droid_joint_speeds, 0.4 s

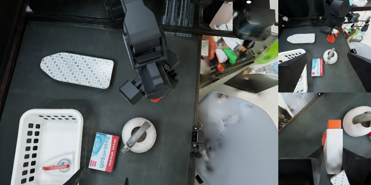R joints 4 97 81 -64 -6 -25, -150 -141 146, -17 14 -98, 67 74 -1, 26. L joints 0 73 86 -53 -1 -1, -60 107 335, -12 -76 -64, -99 15 0, 86. Camera -129 27 745, 3 -23 -97, -100 -8 -1

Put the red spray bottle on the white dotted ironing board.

[-0.12, -0.08, 0.08, -0.18, -0.02, -0.12, 0.86, 0.00, 0.00, 0.00, 0.00, 0.00, 0.00, 0.00]
